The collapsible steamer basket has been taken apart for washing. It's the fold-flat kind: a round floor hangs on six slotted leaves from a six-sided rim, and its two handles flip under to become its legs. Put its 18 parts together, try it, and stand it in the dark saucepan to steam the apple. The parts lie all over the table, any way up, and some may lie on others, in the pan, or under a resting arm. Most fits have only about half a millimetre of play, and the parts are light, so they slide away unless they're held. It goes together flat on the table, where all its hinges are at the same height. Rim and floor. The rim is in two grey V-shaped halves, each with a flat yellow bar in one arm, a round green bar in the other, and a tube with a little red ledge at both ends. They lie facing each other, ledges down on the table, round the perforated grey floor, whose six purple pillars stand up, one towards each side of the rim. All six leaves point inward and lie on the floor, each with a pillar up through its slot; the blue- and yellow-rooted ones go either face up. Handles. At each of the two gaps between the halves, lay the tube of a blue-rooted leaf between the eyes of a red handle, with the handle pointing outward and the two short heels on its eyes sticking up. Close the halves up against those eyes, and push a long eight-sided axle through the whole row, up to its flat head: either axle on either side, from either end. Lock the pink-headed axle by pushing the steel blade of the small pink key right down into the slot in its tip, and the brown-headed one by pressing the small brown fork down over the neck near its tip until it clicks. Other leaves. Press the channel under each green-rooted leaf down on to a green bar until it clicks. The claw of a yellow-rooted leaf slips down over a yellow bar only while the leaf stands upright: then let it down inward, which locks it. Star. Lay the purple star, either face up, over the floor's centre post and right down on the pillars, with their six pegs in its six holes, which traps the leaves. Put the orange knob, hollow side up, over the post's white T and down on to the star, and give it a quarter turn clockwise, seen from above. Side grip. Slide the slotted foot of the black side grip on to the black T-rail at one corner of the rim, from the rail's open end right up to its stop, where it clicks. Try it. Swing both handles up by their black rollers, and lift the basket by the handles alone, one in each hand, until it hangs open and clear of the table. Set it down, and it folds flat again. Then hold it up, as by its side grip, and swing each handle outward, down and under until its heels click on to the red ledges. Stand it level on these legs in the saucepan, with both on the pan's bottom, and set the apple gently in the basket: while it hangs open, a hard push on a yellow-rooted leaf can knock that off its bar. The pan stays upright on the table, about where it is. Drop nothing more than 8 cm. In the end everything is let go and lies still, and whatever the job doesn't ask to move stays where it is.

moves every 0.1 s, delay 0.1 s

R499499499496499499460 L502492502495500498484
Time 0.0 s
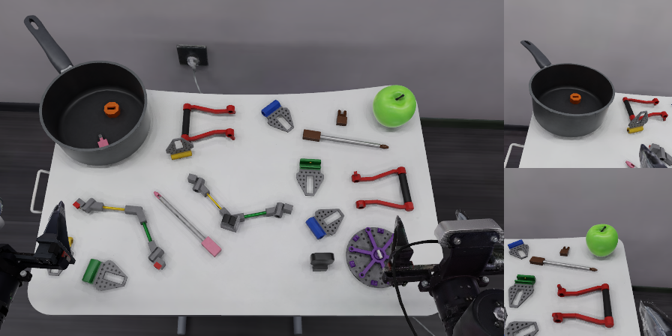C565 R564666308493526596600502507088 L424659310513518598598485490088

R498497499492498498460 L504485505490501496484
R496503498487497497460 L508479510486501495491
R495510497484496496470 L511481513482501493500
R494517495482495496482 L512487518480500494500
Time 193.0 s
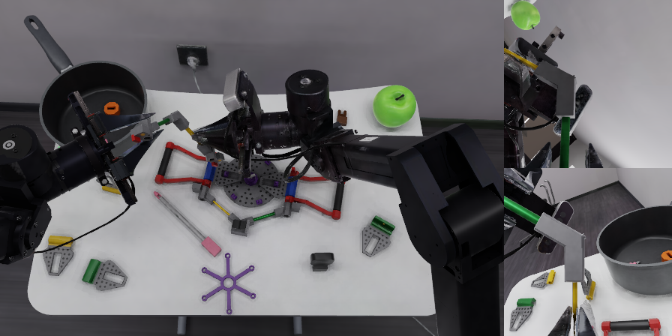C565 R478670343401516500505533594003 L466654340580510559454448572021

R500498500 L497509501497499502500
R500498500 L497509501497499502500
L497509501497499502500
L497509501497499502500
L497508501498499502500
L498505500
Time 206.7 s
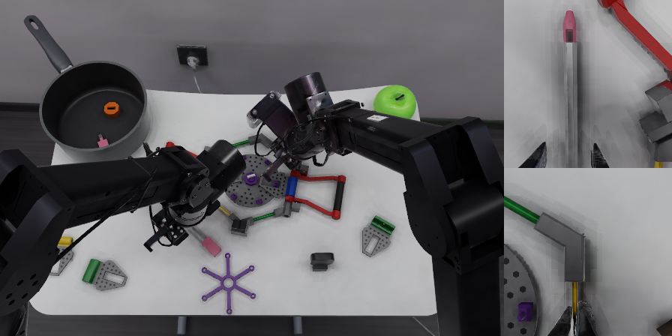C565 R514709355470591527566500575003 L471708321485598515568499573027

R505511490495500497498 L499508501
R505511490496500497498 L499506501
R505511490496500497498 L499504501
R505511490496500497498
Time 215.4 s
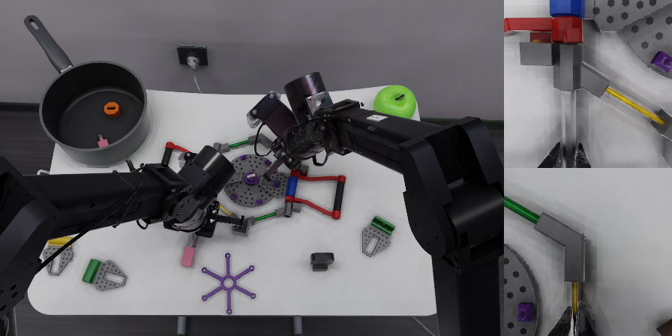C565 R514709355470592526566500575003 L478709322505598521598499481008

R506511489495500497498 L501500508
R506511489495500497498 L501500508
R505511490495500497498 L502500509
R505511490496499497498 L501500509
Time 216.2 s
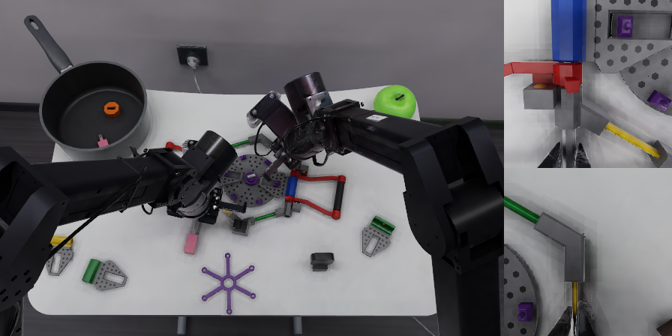C565 R514709355470592526566500575003 L479709327505598521598499481008

R505511490496500497498
R505511490496500497498
R505511490496500497498
R506511489495500497498
R506511489495499497498
R505511490496499497498
R505511490496500497498 L500499500500501500521
R505510490496500497498 L500500500500501500521
R505511489495500497498 L500500500500500500513
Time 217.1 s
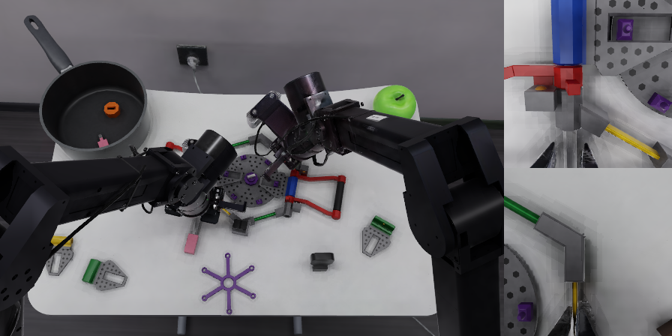C565 R514709355470592526566500575003 L479709327505598521598499481026

R506511489495500497498
R505511490496500497498
R505511490496500497498
R505511490496499497498
R506511489495500497498 L497501485
R506511489495500497498 L493501470
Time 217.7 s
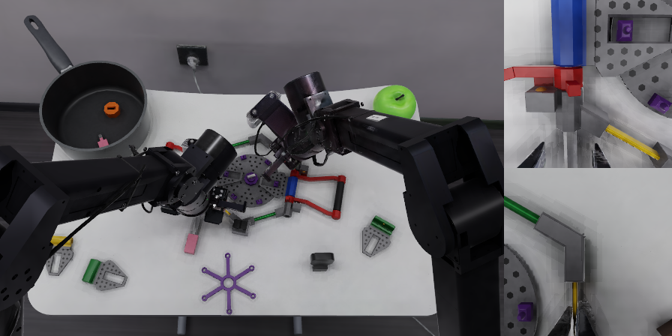C565 R514709355470592526566500575003 L478709326505598521598499480029

R505511490496500497498 L495500473
R505511490496500497498 L496498477501500499500
R505511490496500497498 L494499477
R506511489495500497498 L494500475
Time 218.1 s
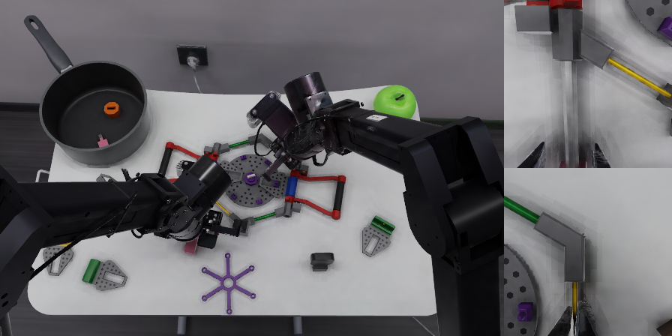C565 R514709355470592526566500575003 L476709314505598520598499479029

R506511489495500497498 L498499486
R505511490496499497498 L498499490
R505511490496500497498 L497499489501500500500
R505511490496500497498 L497500487
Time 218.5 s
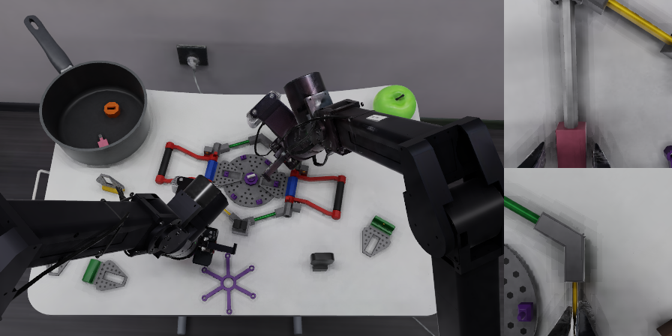C565 R514709355470592526566500575003 L475709309505598521598499479029

R506511489495500497498 L498499489
R506511489495500497498 L498499492
R505511490496499497498 L498499493
R505511490496500497498 L498500493
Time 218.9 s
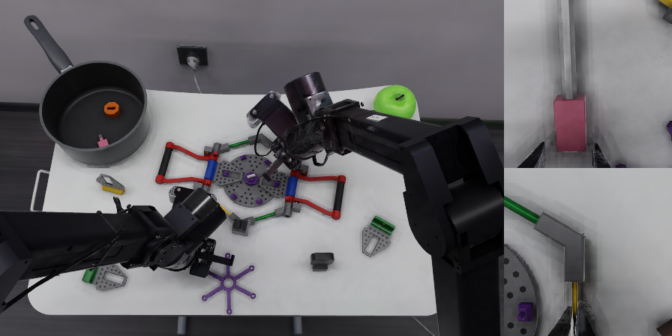C565 R514709355470592526566500575003 L474709305505598521598499478029

R505511490496500497498 L498500492
R506511490495500497498 L498500493
R506511489495500497498 L499499497
R505511490496500497498
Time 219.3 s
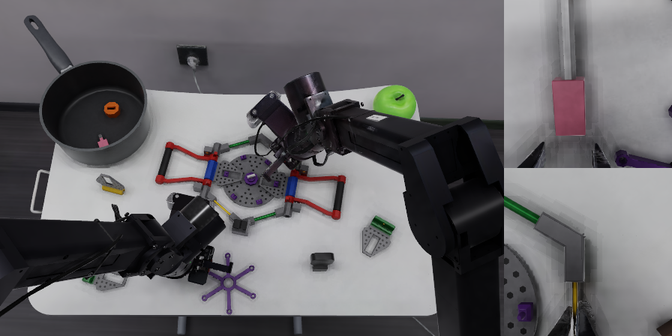C565 R514709355470592526566500575003 L474709303505598521598499478029

R505511490496499497498 L499499500501500500495
R505511490496500497498 L499499500501500500495
R505511490495500497498 L499500500500500500495
R506511489495500497498 L499500500500500500495
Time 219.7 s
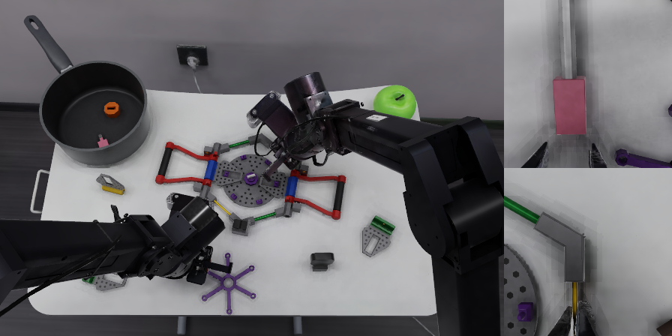C565 R514709355470592526566500575003 L474709303505598521598499478024

R505511490496500497498 L499500499500500500495
R505511490496500497498 L500500499500500500495
R505511490496500497498 L500500499500500500495
R506511489495500497498 L499500499500500500495
